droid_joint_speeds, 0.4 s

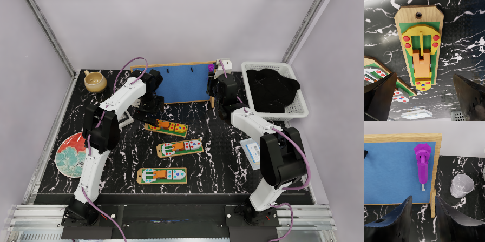R joints 18 100 66 20 12 3, 509 -176 211, 97 9 -23, 10 -100 1, 31. L joints -25 137 125 -77 0 -102, 414 70 72, 2 0 -100, 97 -23 2, 83. Camera -124 -21 889, 54 -2 -84, 0 -100 2

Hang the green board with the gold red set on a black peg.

[0.00, 0.00, 0.00, 0.01, 0.00, 0.00, 0.63, 0.01, -0.01, -0.05, 0.05, 0.01, -0.01, 0.00]
